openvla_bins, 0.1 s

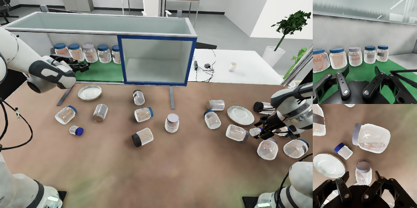R 581 163 870, -32 54 78, -42 65 -63, 88. L -476 -271 963, 28 -56 78, 96 22 -18, 87. Camera 822, 3 -71 -71

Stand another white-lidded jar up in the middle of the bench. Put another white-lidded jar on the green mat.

128 128 128 128 128 128 255 134 132 127 127 130 130 255
